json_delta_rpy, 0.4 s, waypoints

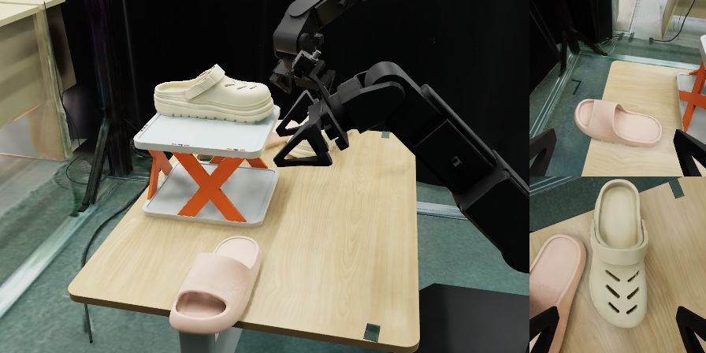R 506 -265 165, -16 -46 -87, -94 35 -1, 99. L 462 276 286, 83 14 -53, 17 -99 0, 99. Camera 321 1030 653, 19 -85 -48, -98 -22 0

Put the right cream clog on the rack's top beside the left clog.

{"right": {"position": {"x": -21.6, "y": -50.3, "z": -99.0}, "rotation": {"roll": 0.7, "pitch": 0.4, "yaw": -0.6}, "grip": 1.00}, "left": {"position": {"x": 0.2, "y": -0.1, "z": 0.3}}}
